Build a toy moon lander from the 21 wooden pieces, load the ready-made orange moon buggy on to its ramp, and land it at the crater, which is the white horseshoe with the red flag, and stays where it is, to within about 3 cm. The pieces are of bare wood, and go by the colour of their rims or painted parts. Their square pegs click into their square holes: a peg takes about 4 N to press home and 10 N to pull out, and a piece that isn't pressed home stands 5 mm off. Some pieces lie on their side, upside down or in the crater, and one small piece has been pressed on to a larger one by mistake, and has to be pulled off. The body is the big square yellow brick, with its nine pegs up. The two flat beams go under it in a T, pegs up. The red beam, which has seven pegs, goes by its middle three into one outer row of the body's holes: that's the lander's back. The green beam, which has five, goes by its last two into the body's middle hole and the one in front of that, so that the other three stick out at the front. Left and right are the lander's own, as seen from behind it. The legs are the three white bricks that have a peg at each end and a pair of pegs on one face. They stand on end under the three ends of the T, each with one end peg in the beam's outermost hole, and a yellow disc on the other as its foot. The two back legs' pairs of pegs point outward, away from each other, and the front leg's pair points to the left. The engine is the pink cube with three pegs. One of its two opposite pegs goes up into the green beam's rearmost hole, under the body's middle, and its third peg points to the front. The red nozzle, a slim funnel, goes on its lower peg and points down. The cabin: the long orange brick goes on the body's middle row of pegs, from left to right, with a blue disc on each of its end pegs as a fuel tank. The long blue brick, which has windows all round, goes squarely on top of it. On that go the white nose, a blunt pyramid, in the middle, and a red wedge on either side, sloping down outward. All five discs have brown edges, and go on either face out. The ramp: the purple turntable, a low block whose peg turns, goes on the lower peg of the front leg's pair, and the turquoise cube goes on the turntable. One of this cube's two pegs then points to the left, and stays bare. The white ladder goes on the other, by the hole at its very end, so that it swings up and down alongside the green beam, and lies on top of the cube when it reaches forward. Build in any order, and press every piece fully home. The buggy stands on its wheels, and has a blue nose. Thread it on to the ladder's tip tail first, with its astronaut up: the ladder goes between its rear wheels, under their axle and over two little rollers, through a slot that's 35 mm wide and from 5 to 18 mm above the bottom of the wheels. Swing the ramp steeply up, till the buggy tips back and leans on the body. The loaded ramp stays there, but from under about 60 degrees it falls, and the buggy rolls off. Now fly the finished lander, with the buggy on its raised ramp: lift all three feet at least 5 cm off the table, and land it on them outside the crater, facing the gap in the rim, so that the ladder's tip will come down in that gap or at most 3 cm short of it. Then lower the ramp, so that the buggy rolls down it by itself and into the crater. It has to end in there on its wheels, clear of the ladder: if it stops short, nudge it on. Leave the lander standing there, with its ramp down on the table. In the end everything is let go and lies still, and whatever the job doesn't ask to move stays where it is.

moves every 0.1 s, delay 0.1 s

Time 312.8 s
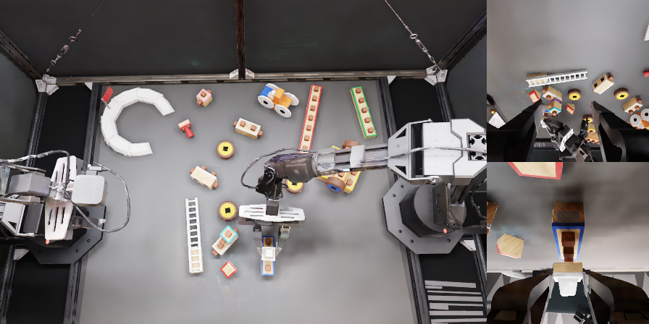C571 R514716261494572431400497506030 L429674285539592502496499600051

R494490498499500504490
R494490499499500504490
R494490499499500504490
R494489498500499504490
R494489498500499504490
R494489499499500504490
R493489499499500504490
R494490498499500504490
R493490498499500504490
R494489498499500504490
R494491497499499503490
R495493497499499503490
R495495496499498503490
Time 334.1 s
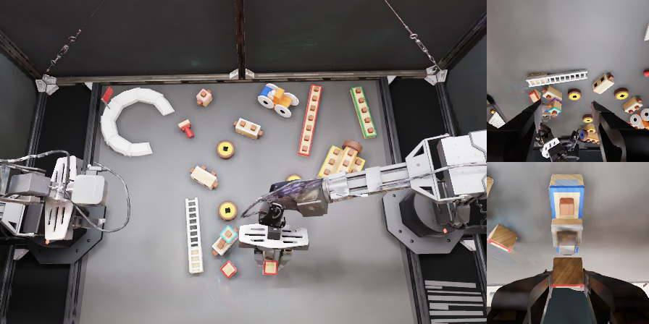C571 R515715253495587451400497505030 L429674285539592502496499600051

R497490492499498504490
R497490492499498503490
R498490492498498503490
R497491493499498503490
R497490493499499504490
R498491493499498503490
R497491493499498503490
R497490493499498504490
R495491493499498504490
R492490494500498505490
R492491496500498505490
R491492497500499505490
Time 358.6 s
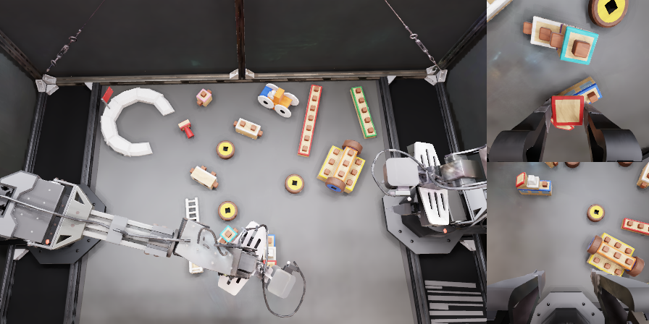C571 R570677292456590496504498400050 L503708264518598512545481587030

R498497498 L503487500499499497490
R498497497 L503486500499499497490
R498497497 L503487500499499497490
R498498497 L503486500499499497490
R498497497 L503486500499499497490
R498498497 L504486501499500496490
R498498497 L503486500499500497490
R498497497 L503485501499499496490
R498497497 L503486500499499497490
R498497497 L503486501500499497490
R498498498 L502486500499500497490
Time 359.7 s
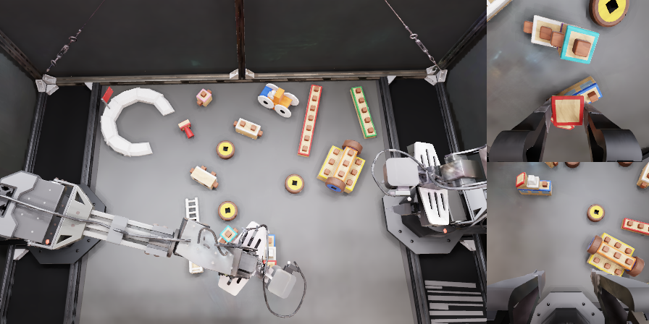C571 R570677292456590496504498400050 L503708264518598512545481587030

R497498497 L503486501499500497490
R498498497 L502487500499500497490
R498497498 L503486501499499496490
R498498497 L503487501500500497490
R498497497 L503485501500500497490
R497498498 L502486500499499497490
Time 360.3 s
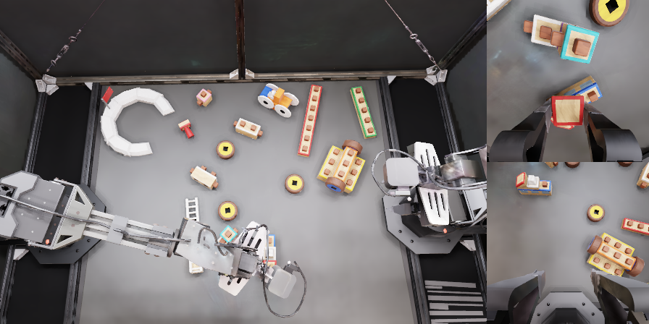C571 R570677292456590496504498400050 L503708264518598512545481587030

R498498498 L502486500499500497490
R498498497 L503487500499500497490
R498498497 L505484500496492496490
R498498498 L507480502493485496490
R498497497 L508479502491481497490
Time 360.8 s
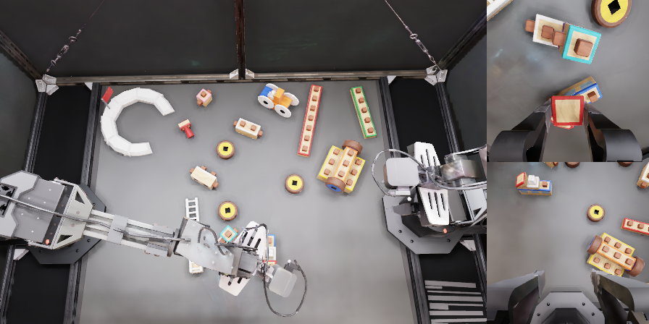C571 R570677292456590496504498400050 L504707264518598511541483590030

R498498498 L506481503491480498490
R498497498 L506483502491480498490
R497497498 L505485502491480499490
R498498497 L505489501491481500490
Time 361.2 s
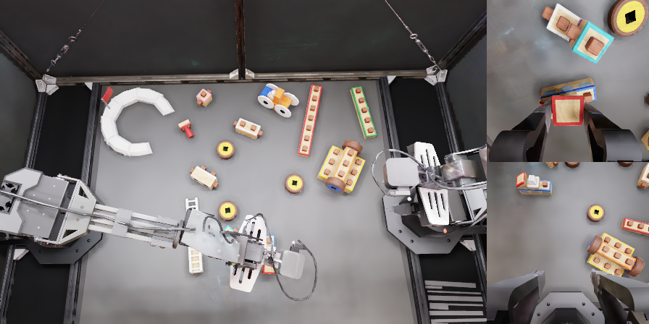C571 R570677292456590496504498400050 L505706265515599505518492598030

R498498497 L505489502491480501490
R498498497 L505489502491480501490
R498497498 L504490501491480502490
R498498497 L505489501491481502490
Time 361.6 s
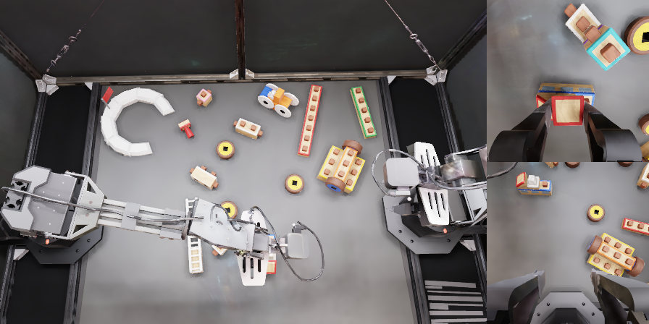C571 R570677292456590496504498400050 L506707266511599499493502600030

R498498498 L505489501491481502490
R498498497 L506488502492481501490
R498497498 L507488502492480501490
R497497498 L507487501492480502490
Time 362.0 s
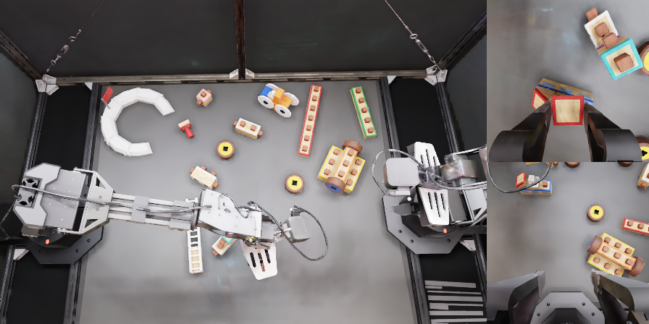C571 R570677292456590496504498400050 L507708267506599491469510595031

R498497497 L505487501492480503490
R498498498 L506486501492481503490
R498497498 L507486501492481503490
R498497497 L507486502492481503490
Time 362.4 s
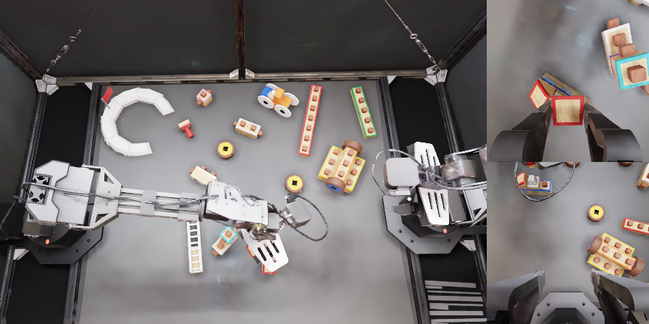C571 R570677292456590496504498400050 L507709267502599483446515583031

R498498497 L507485501492481503490
R498497498 L506485502492482503490
R498497498 L507485503493482504490
R498497497 L507485503493481504490
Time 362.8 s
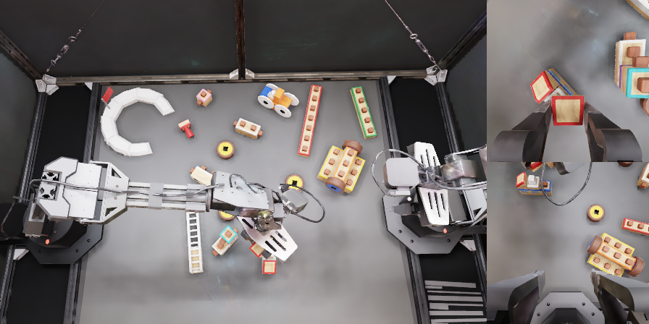C571 R570677292456590496504498400050 L509709268500597475427517566031

R498498497 L507485503492481505490
R498498498 L508483503492482504490
R498498497 L507483504492482505490
R498498498 L507482503493482505490
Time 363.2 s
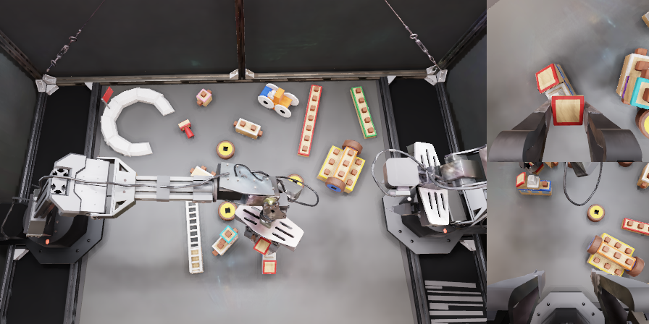C571 R570677292456590496504498400050 L510709269498594466412515546031

R498498498 L508482504492481505490
R498497498 L508483504492482506490
R497497498 L508483504492482506490
R498498497 L508482505493483506490
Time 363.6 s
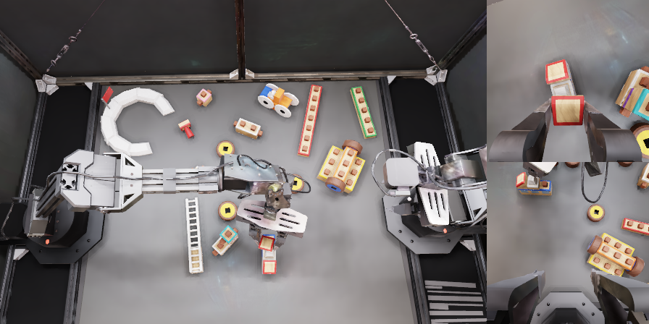C571 R570677292456590496504498400050 L512709270497590457403508524031

R498497498 L508483505493483506490
R497497498 L505488504495488504490
R498497498 L503493502497493501490
R498498498 L502493500498497499490
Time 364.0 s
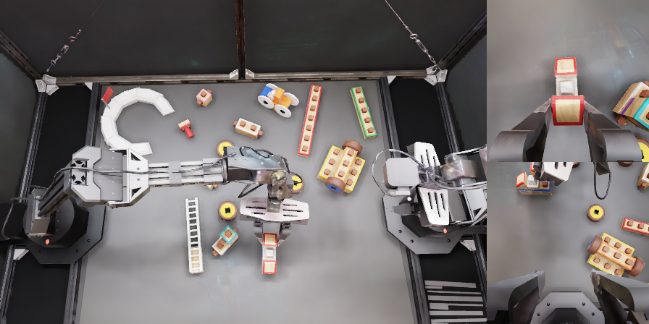C571 R570677292456590496504498400050 L513709272497587451400500506031

R498498497 L501495499498498499490
R498498497 L499497499498497500490
R498497497 L499498501499497501490
R497497497 L499497502499497501490
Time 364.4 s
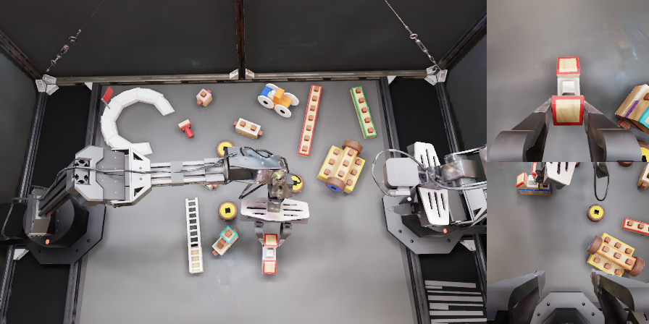C571 R570677292456590496505498400050 L514711272497586449400499503031

R497498497 L499494500
R498497497 L499491501
R498497498 L500489500
R498498498 L499488500
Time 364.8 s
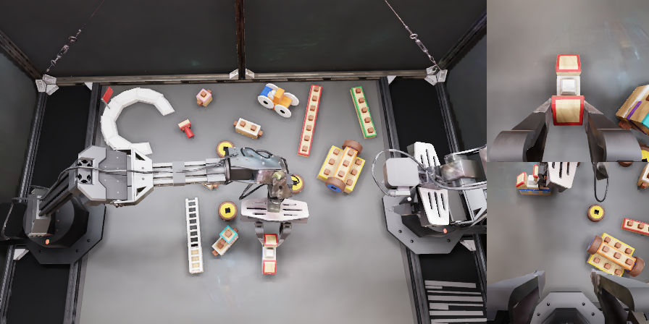C571 R570677292456590496505498400050 L514713272497586448400497502031

R498498497 L499487500
R497498497 L500487500
R498498498 L500488500
R497497497 L500487500
R498497497 L500487500
R497498497 L499488500
R498497497 L500489500
R498499497 L500488500
R497497498 L499487501
R498497497 L500488500
R497497498 L500487501
R498498498 L499487500
R498498498 L500488500
R498498498 L500488501
R497498497 L500487500
R497498497 L500489501
R498498497 L499492503501500498490
R498498497 L500492503501500497490
R497497497 L499493501501500497490
R498498497 L499491501
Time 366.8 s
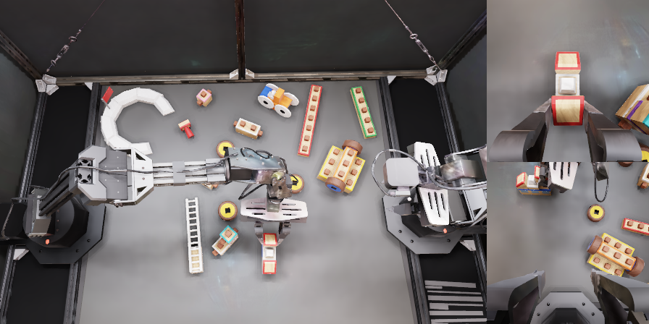C571 R570677292456590496505498400050 L513715272497586449400497501031

R498498497 L501487500501501497490
R498498498 L501486501501501497490
R498498498 L500486499501501497490
R497498497 L501485499500501497490
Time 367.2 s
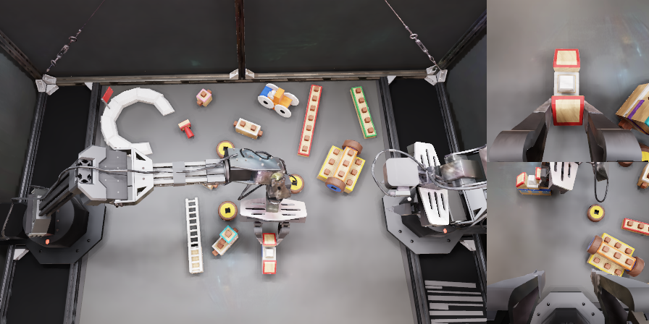C571 R570677292456590496505498400050 L513716273497586449400496501031

R498498498 L501485499500501497490
R497497498 L501485500500501497490
R497498498 L501484499500501497490
R498497497 L502484499500501496490
R498497498 L502484500500501496490
R498498498 L501486500500501497490
R497497498 L501485499500501497490
R497497498 L501485499500501497490
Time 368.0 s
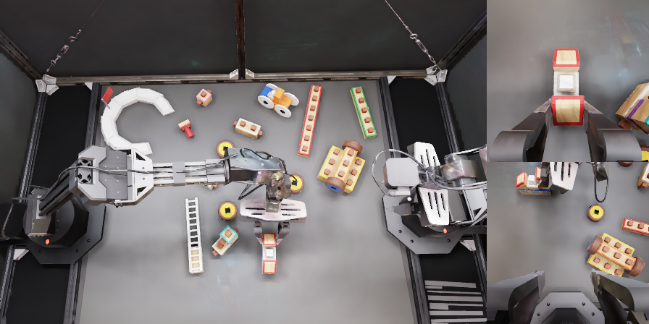C571 R570677292456590496505498400050 L513716273497586449400497501031

R498498498 L502485500500500497490
R497497498 L502485499500500497490
R497497498 L502485499500501496490
R497497498 L502486499501501496490
R498498497 L503485498500501496490
R497497498 L503484498500500496490
R498498497 L503484499500500496490
R498498497 L503483499500501496490
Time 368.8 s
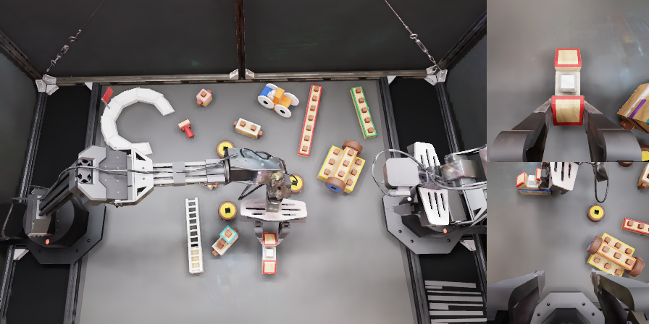C571 R570677292456590496505498400050 L514716273497586449400497501031

R498498497 L502482498500501496490
R498498498 L502485498500501497490
R498498498 L501484499500501497490
R497497498 L503483498500501496490
R498498498 L502483498500501496490
R498498497 L503483499500501496490
R498497498 L503483499500501496490
R498498498 L502484498500501496490
R498497498 L501485498500501497490
R498498498 L502483499500501496490
R498498497 L502483498501501496490
R498498498 L502484498501501496490
R498498498 L502483498500501497490
R498497498 L501483498500501497490
R498498498 L502484499500501496490
R498498497 L503483498500501496490
